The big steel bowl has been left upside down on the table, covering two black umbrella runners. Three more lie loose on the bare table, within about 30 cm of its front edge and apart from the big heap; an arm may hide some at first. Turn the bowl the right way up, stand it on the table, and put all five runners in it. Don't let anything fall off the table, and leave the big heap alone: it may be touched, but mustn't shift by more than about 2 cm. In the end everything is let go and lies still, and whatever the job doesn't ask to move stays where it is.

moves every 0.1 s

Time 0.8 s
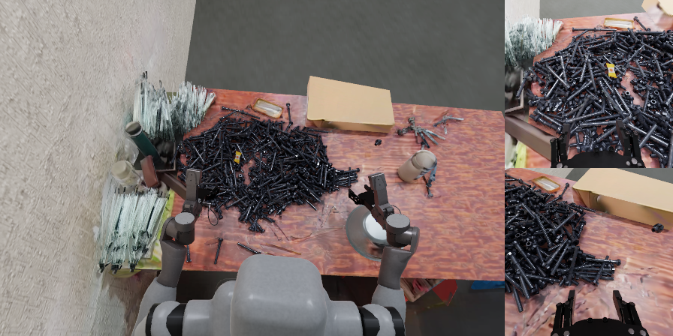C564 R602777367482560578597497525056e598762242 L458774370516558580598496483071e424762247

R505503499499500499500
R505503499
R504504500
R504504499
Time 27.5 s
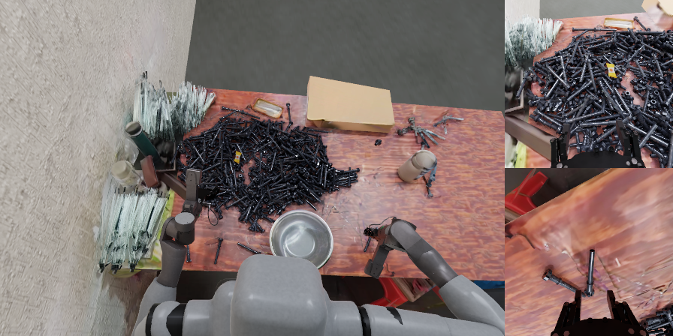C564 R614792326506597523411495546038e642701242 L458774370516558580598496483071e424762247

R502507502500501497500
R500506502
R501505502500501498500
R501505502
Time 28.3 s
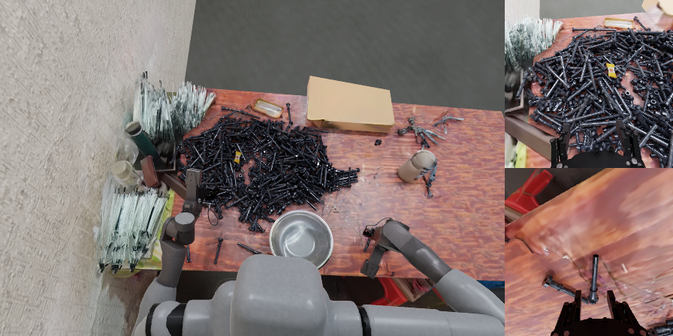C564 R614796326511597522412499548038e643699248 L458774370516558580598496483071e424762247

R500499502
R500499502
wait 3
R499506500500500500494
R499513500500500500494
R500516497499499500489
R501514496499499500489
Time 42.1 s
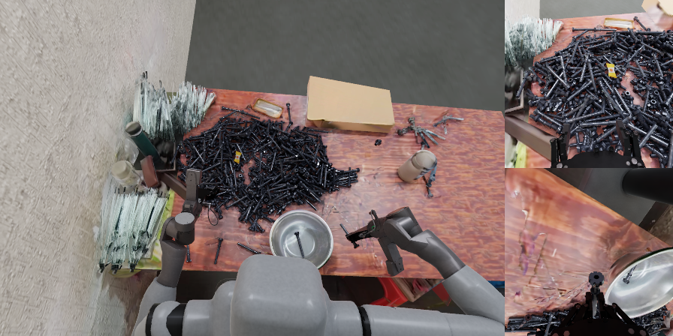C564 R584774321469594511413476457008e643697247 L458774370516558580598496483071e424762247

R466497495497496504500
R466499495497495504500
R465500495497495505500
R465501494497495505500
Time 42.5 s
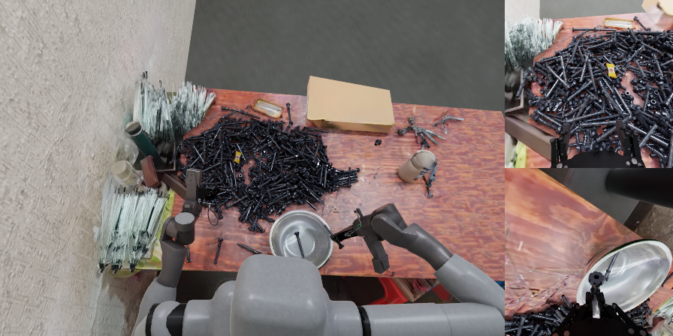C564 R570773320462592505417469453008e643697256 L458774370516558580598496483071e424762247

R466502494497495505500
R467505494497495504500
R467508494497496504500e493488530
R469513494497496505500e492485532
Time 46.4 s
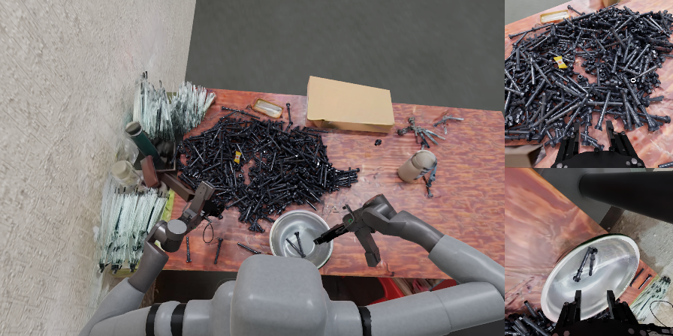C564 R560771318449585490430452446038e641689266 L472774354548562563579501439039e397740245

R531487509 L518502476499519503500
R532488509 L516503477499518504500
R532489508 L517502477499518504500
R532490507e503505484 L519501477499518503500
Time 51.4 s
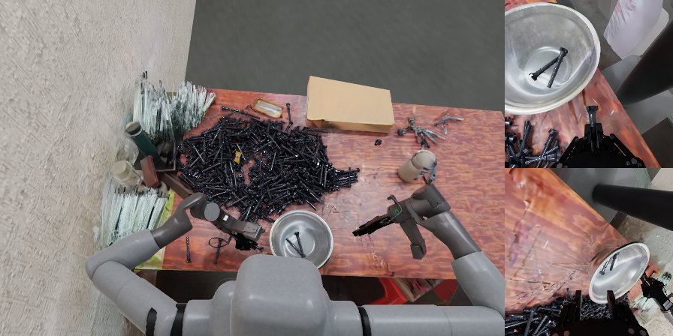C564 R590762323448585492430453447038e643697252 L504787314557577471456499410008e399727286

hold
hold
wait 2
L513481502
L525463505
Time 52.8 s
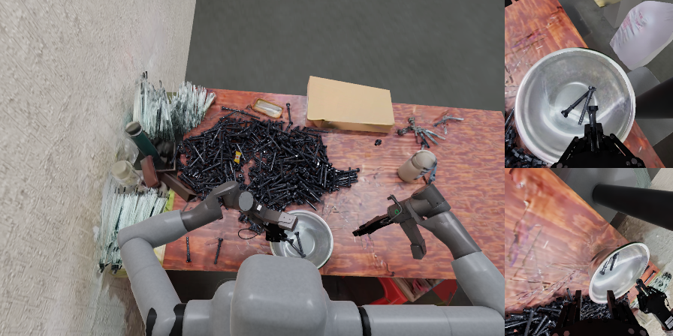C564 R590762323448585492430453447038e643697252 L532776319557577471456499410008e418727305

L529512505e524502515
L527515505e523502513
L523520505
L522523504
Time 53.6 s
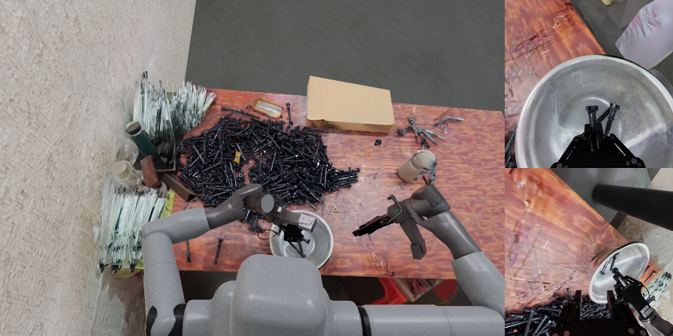C564 R590762323448585492430453447038e643697252 L547789321557577471456499410008e432732310

L506511500
L504509500
L503510500
L502511499
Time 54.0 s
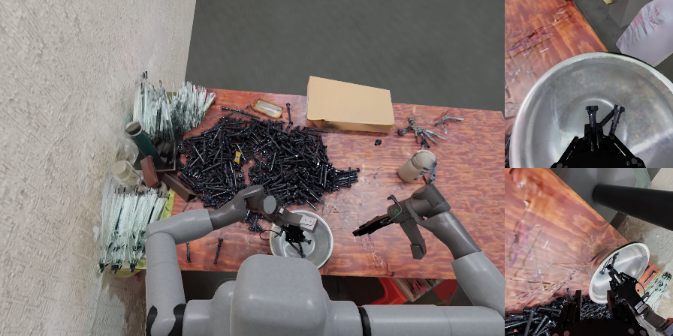C564 R590762323448585492430453447038e643697252 L548792322557577471456499410008e434733310

L502510499
L503509499
L503508500
L503508500
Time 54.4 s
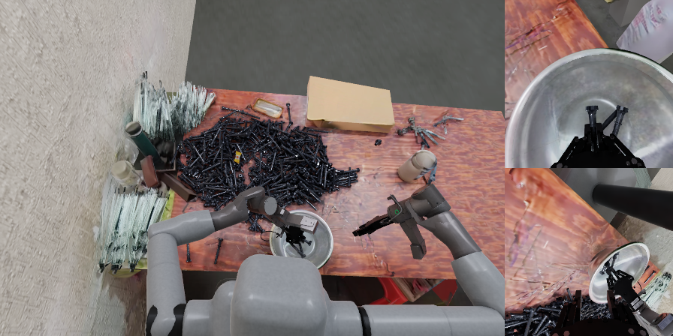C564 R590762323448585492430453447038e643697252 L549796322557577471456499410008e435734309

L502507500
L501504499
L501502499
hold
hold
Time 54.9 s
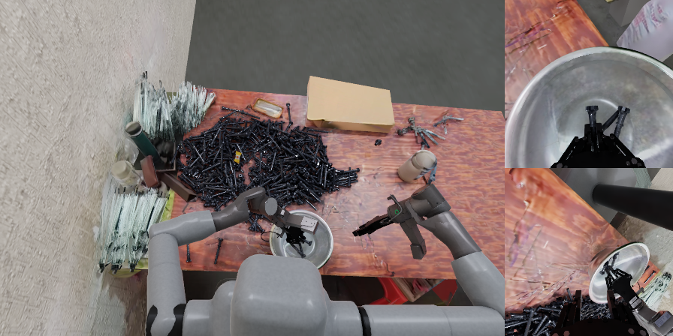C564 R590762323448585492430453447038e643697252 L550797322557577471456499410008e435734309

L489480498501501500531
L477458496501503501531
L466450497503509501521
L460456497505514501500
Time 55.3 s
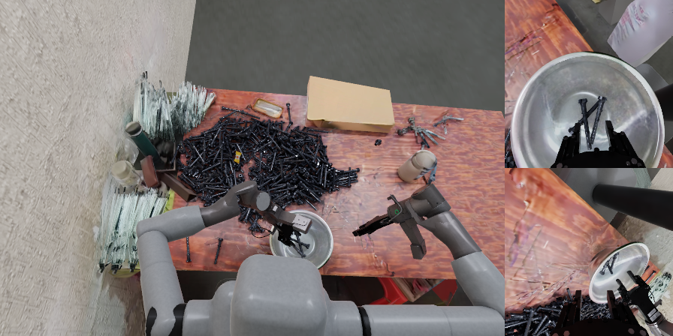C564 R590762323448585492430453447038e643697252 L539782319553578467447499415038e428727311

L461471498505515502500
L466481499505515502500
L467491498505515502500e484468503
L466495497505515502500e485466502
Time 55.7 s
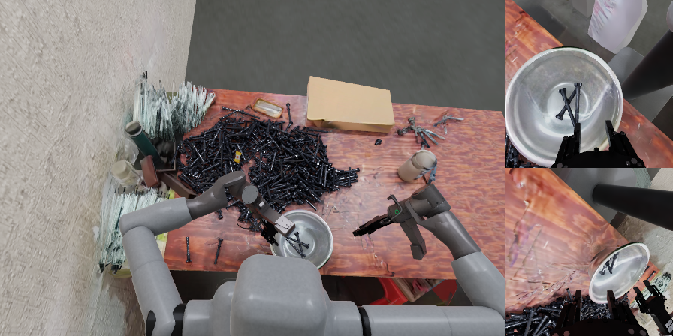C564 R590762323448585492430453447038e643697252 L525775318543581461429504430038e420716311

L463500498506516503500
L464502496505516503500
L465505496504515503500
L466506496504515503500e490477498
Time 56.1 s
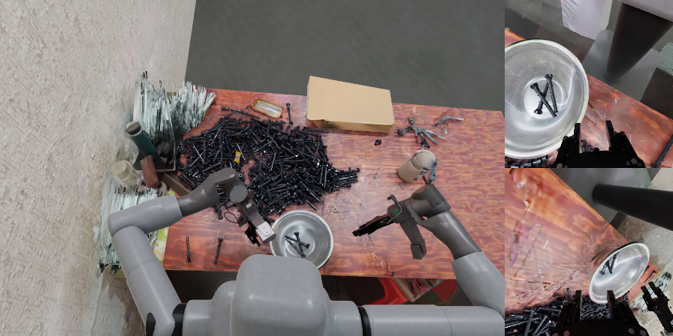C564 R590762323448585492430453447038e643697252 L510777317531585458414505449038e415710310

L467508496504515503500e491475499
L465510497505515503500
L465512496504515503500
L467511495504515503500e493485496
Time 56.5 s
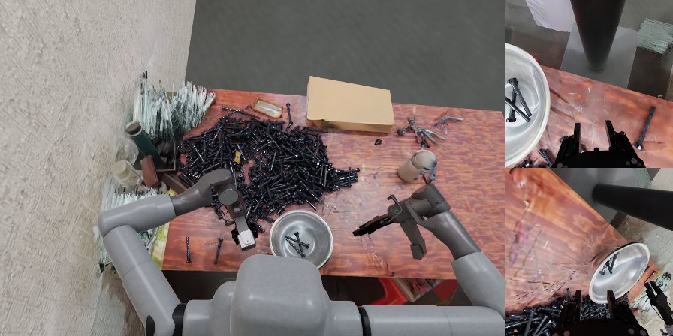C564 R590762323448585492430453447038e643697252 L496781316518589458405505470038e412703309

L468511495504515502500e494481497
L466511496504516503500
L466512496504515503500
L468512495504515503500
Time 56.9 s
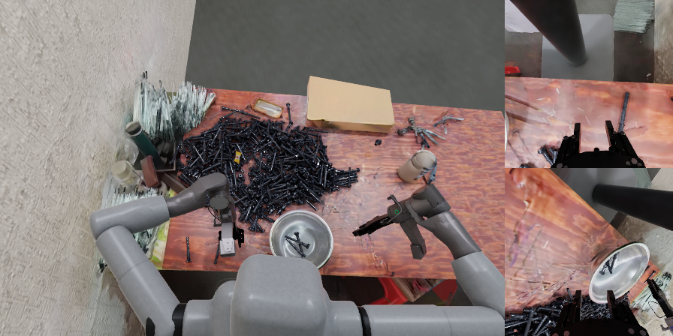C564 R590762323448585492430453447038e643697252 L483786315506592461400503493038e409699307

L481507496502508502500e499484499
L486509497501507501500e502482502
L480511499503511502500
L482512497502510502500
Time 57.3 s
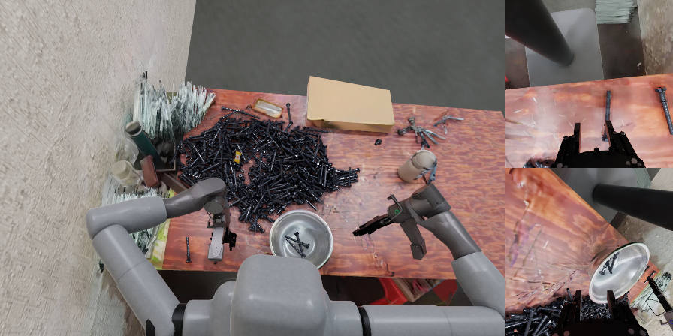C564 R590762323448585492430453447038e643697252 L475790314499593464400501507038e408695307

L491506497501505501500
L494507497501503501500e505486504
L494509498501503500500e507482505
L491508500501504502500
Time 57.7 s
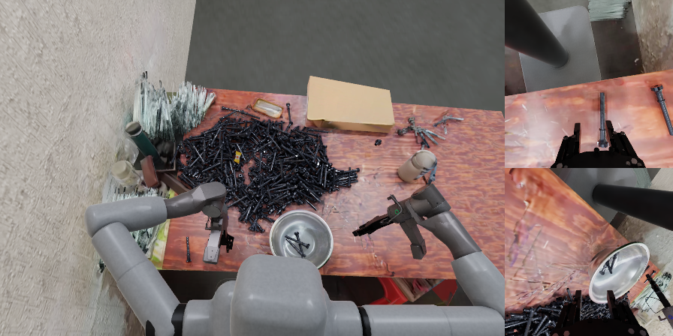C564 R590762323448585492430453447038e643697252 L473794313496594465401501512038e409691308

L493507500500503501500
L495506500500502500500
L495506499501501501500e505491503
L496506499501502501500e506489504
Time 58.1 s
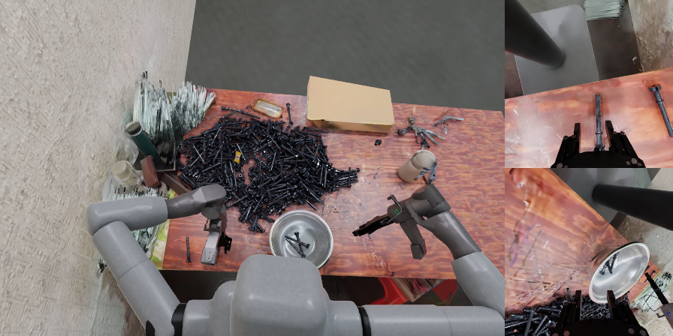C564 R590762323448585492430453447038e643697252 L471796313495594466401500515038e410690308

L495505500501503501500
L497503499
hold
hold
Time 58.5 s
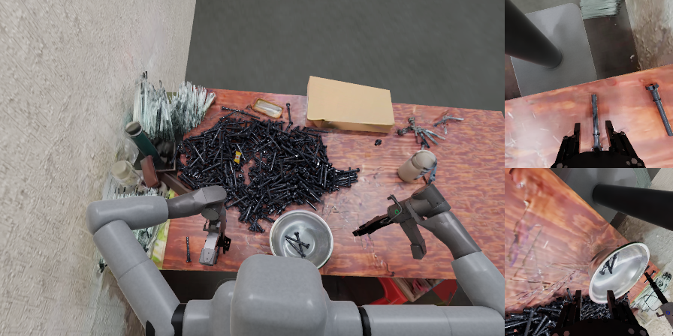C564 R590762323448585492430453447038e643697252 L470797313494594467401499517038e411690309

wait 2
L498507500500500500494
L496514500500500500494
L496515500499500500489
L498513499499499500489
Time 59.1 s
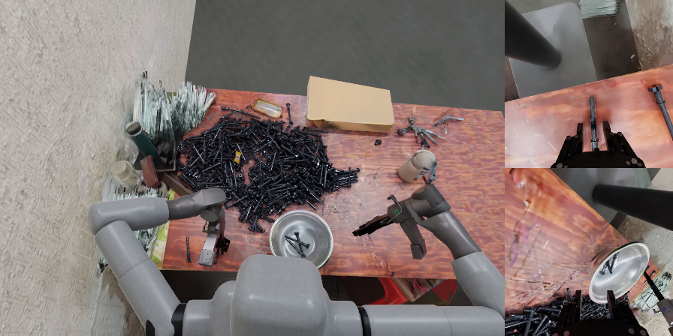C564 R590762323448585492430453447038e643697252 L469802313494594466401500517027e411692309

L500509500500499500489
L500505500500500500489
L500503501500500501489
L500502501500500501491
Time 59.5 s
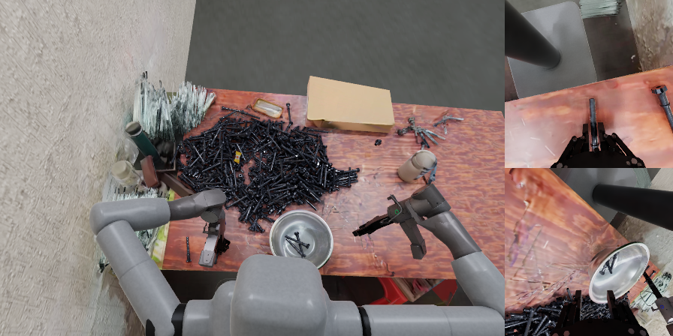C564 R590762323448585492430453447038e643697252 L469804313494594466401500517012e412693309

L500501501500500500493
L500500501500500500494
L500489501500500500495
L500478501500500500495
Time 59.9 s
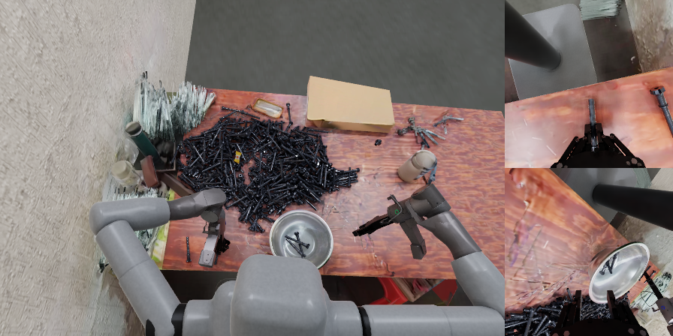C564 R590762323448585492430453447038e643697252 L469801312494594465401500517008e411692309

L504462504501500500495
L508451505502500500504
L506468506
L502490505
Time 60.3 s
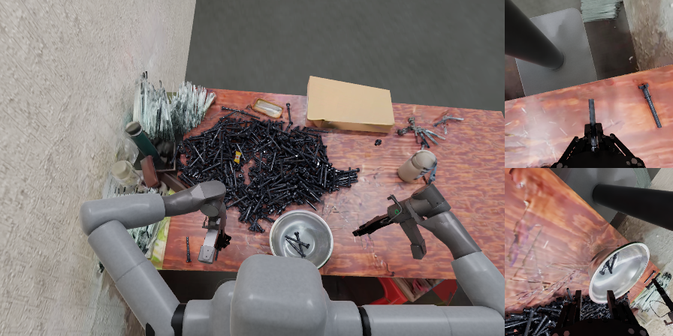C564 R590762323448585492430453447038e643697252 L471788313494594466401500517008e410684307

hold
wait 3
L514496503500498498500
L527492504500497495500
L532489505501497494500
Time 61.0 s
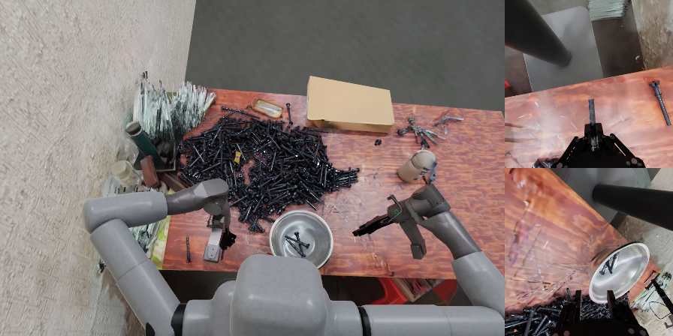C564 R590762323448585492430453447038e643697252 L477786313499594466401504514008e412683308

L532489505500496494500e514489508
L532488505500496494500e515487508
L528488507501496495500
L530488506501496495500
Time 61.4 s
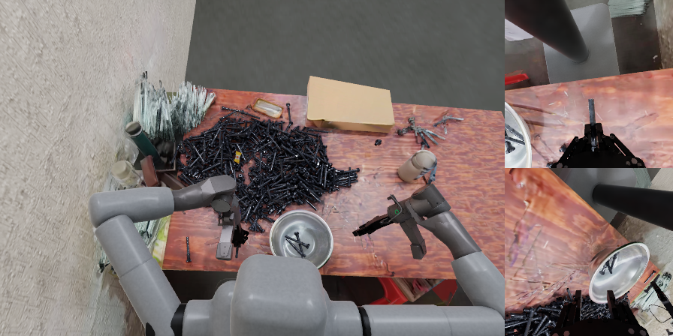C564 R590762323448585492430453447038e643697252 L490781314509594466401512507008e417680311

L532487506501496495500
L532488505501497494500
L532489505501497494500
L533492505500496494500
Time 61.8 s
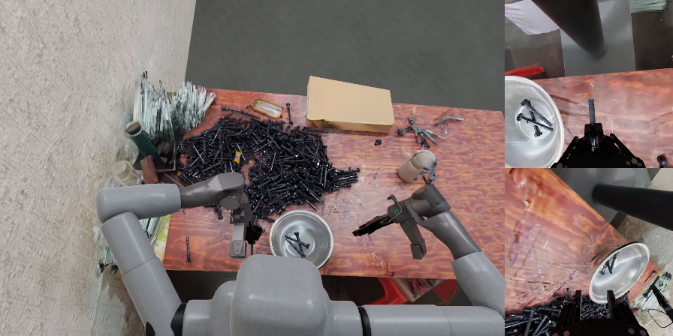C564 R590762323448585492430453447038e643697252 L504776316518593468402520502008e421680313

L534495504500496494500
L534497504500496494500
L534498504500497494500
L534500504500497494500
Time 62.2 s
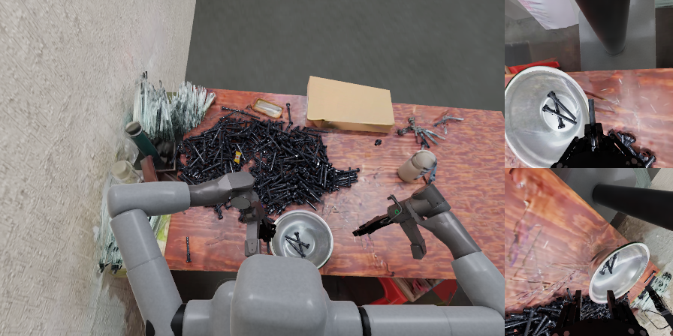C564 R590762323448585492430453447038e643697252 L517775318528591469404529497008e426682316

L534500503500496494500
L534502503499496494500
L534504504499496494500e513518508
L533509504500496494500e513521508
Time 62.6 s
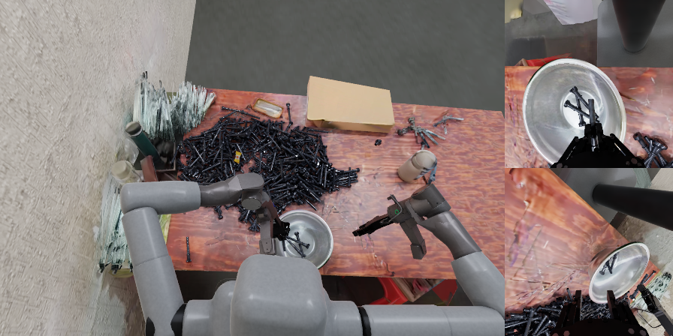C564 R590762323448585492430453447038e643697252 L531776319537588471407536491008e432687319

L533513502500496494500
L529518501499496494500
L526521502499496494500
L514514501500498497500
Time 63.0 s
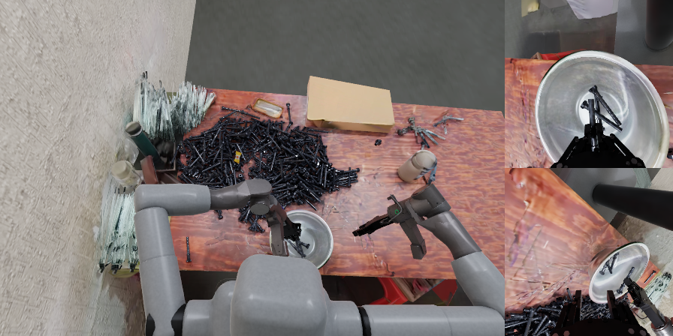C564 R590762323448585492430453447038e643697252 L542783320546585473411544486008e437694321

L510515499500499499500
L513517501500498498500
L512518499499498498500
L506511500
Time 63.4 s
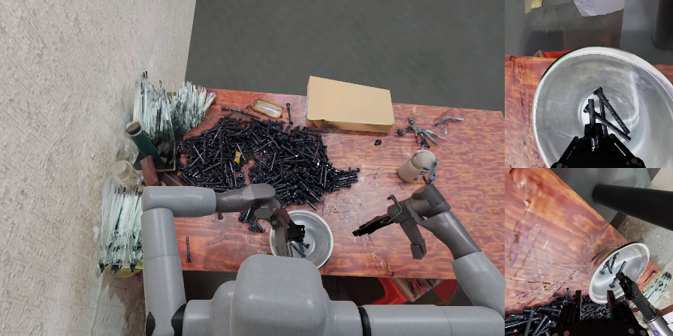C564 R590762323448585492430453447038e643697252 L546788320549583474413546485008e440698322

L504510500
L504511500
L504511499
L503509500e503511500
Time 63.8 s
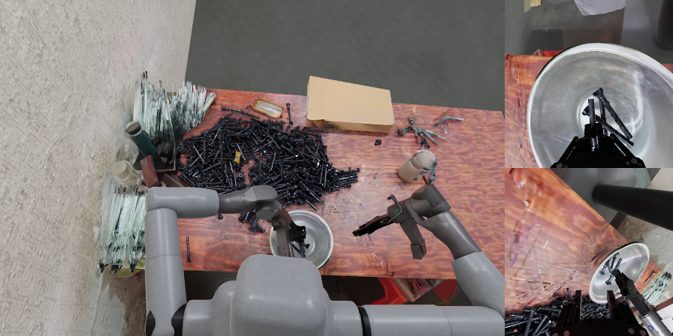C564 R590762323448585492430453447038e643697252 L548792320549584474413546484008e442701322

L503509500e502510500
L504507499
L504507499
L503507499
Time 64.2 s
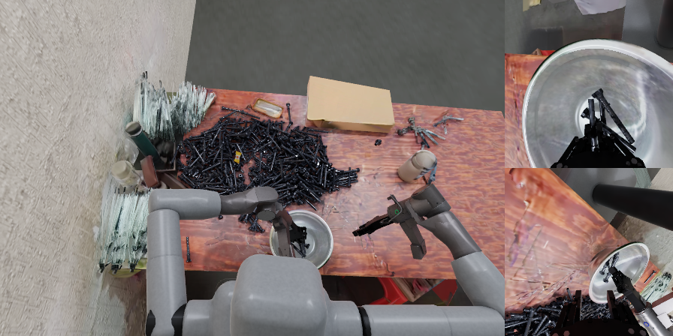C564 R590762323448585492430453447038e643697252 L549794320549583474413546484008e443704322

L501505499
L501502500
hold
hold
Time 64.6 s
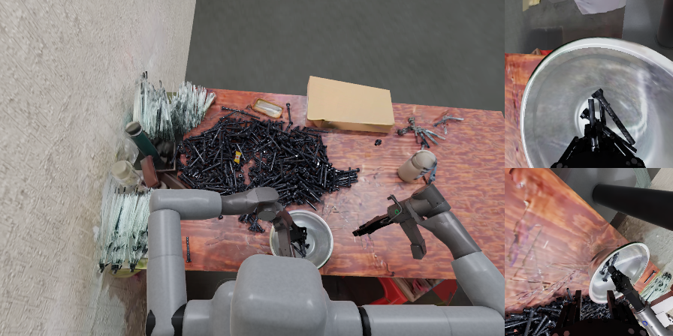C564 R590762323448585492430453447038e643697252 L549795321549583474413546484008e443703322

hold
hold
L488481498500500500531
L475460497500500500531
L465454499500500501521
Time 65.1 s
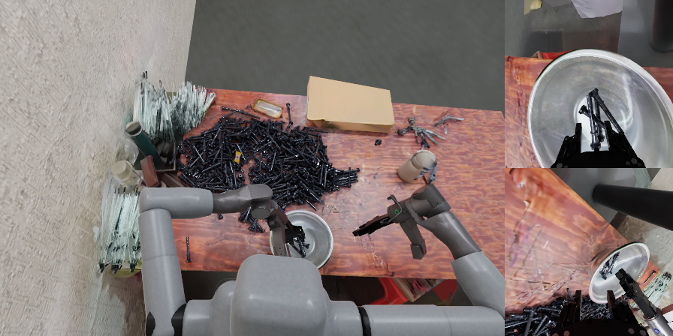C564 R590762323448585492430453447038e643697252 L542786319548584473412545484036e436698321

L459458498499500503500
L461471497498501503500
L467481499499501503500e474490487
L467491498498500504500
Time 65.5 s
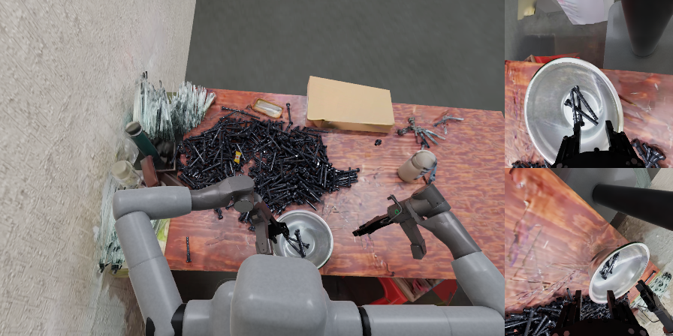C564 R590762323448585492430453447038e643697252 L526776318543585470410540483038e423691316

L468494497498500503500
L467498497498500504500
L466500497498500504500
L466502497498500504500
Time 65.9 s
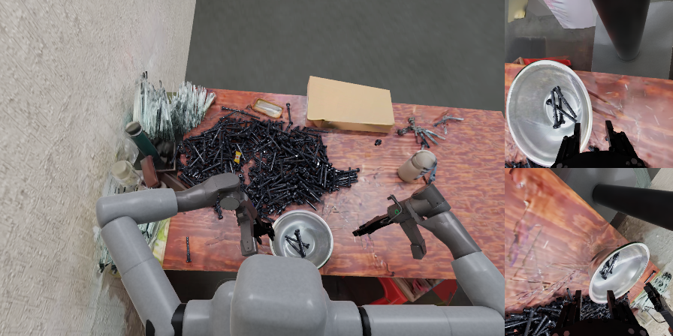C564 R590762323448585492430453447038e643697252 L513776317538586467408534483038e415689311

L466503497498500504500
L466504496497500504500
L466506497497500505500e483504487
L466507497498500505500e484504487
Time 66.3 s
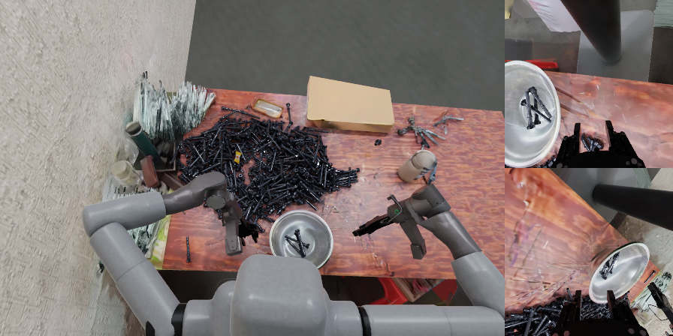C564 R590762323448585492430453447038e643697252 L498778316532588464405527482038e408689306

L468506496498500503500
L467506496497500504500
L466506497498500504500
L466506498498499504500
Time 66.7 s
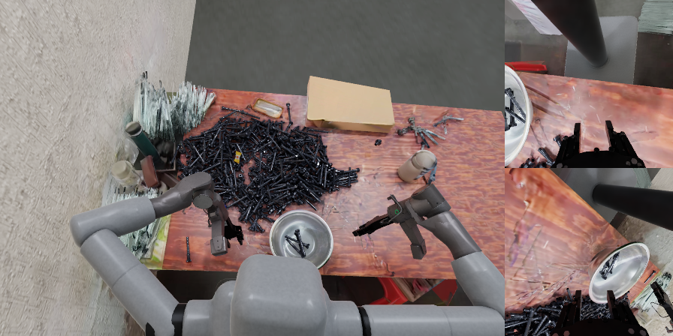C564 R590762323448585492430453447038e643697252 L485781315527588461404521482038e403689301

L466507497498499504500
L467507497498500504500e493492490
L466506498497500505500e495490492
L465506499498500505500
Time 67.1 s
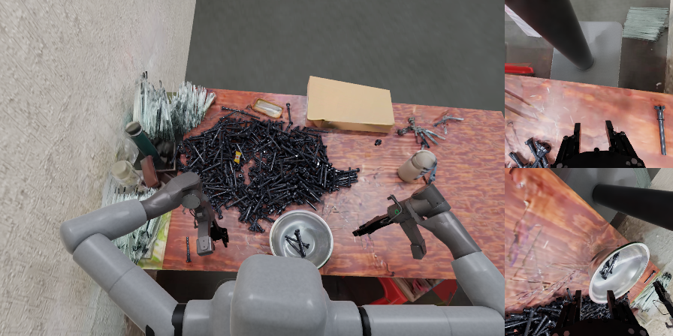C564 R590762323448585492430453447038e643697252 L471783314521588457403514482038e399688297

L465507498498499504500
L466507497498499504500
L466506498498500505500
L467507498498500504500e496496494
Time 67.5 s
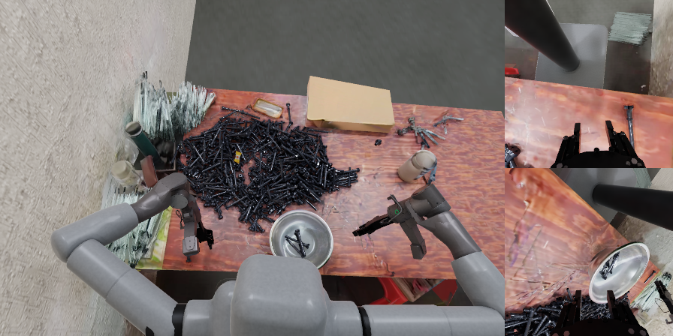C564 R590762323448585492430453447038e643697252 L457786312515588454402508482038e396688293

L467509498498499504500
L479505499499499503500
L484507499499500502500
L482510499498500503500
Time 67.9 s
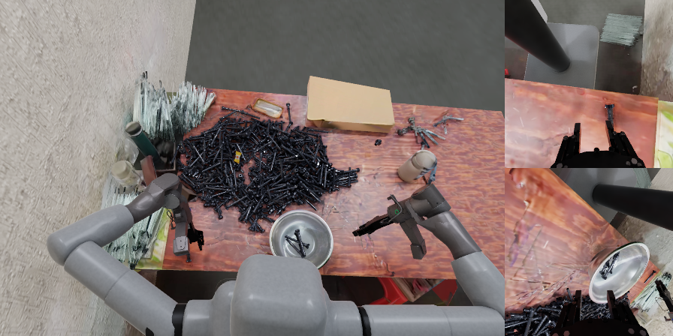C564 R590762323448585492430453447038e643697252 L448789312512587453402503482038e395688292

L482511498498499503500
L489507499
L493507499
L494508499499500501500
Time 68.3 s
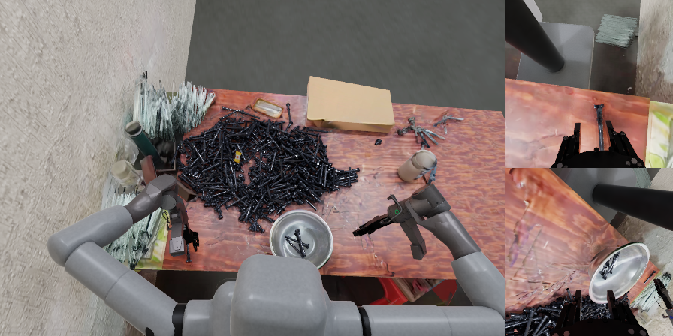C564 R590762323448585492430453447038e643697252 L443793312510587452402501482038e395689292

L494508499
L495507499
L496507499
L496507499
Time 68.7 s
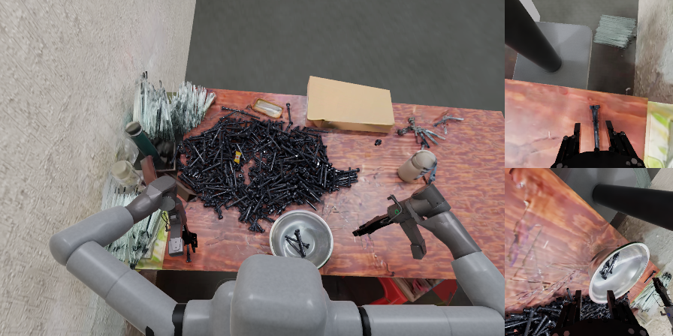C564 R590762323448585492430453447038e643697252 L442796312509587451402500482038e395690292

L496506499
L497504500500500501500
L498502501
hold
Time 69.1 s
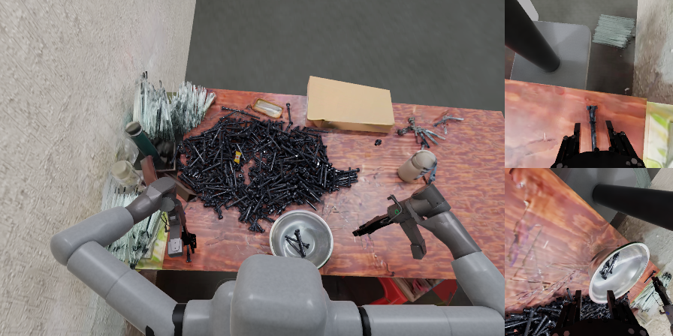C564 R590762323448585492430453447038e643697252 L440797311508587451402499482038e395691293

hold
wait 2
L500506501500500500494
L501513501500500500494
L501514500500500500489
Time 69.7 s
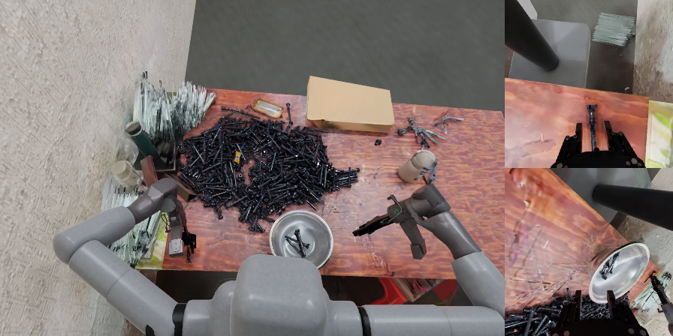C564 R590762323448585492430453447038e643697252 L440800312508587451402499482031e396693294

L501513500500500500489
L501508500500500500489
L501505500499500500489
L501503501500499499489
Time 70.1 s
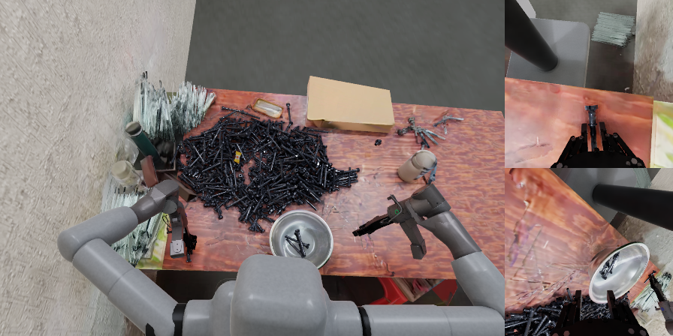C564 R590762323448585492430453447038e643697252 L440804312508587451402499482016e397694295

L501502500500499499491e498505497
L500500500500500500493
L501500500500500500494
L501489500500500500495
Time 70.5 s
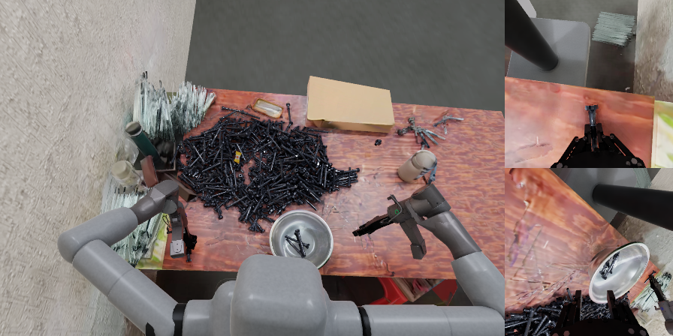C564 R590762323448585492430453447038e643697252 L440803312508587451402499482008e396695294

L501478500500500500495
L504462502501500500495
L508451502501500500504
L506469503
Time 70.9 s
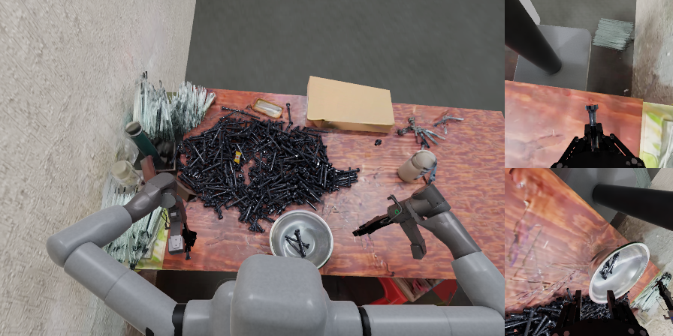C564 R590762323448585492430453447038e643697252 L443789312508587451402499482008e395688291

L501491502
hold
hold
hold
L513498500500499498500
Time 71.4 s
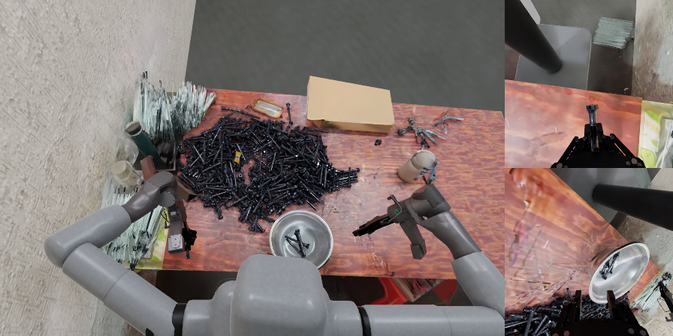C564 R590762323448585492430453447038e643697252 L443788312508587451402499482008e395687291

L527496502500499496500
L534494503501501495500
L534494502501501495500
L534493502501501495500
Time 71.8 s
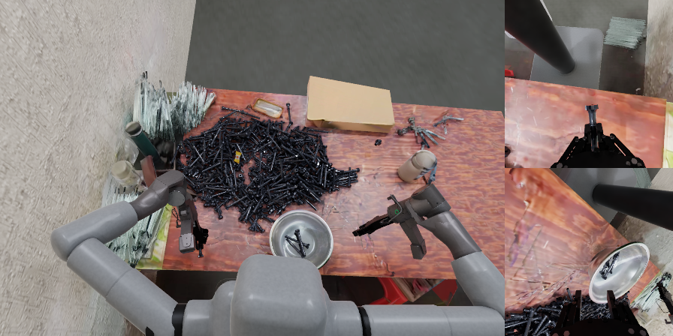C564 R590762323448585492430453447038e643697252 L456785313514587452402506481008e398687295

L533493502501501496500e511493513
L533493502501500496500e512493514
L532493502501500496500
L532493502501501495500
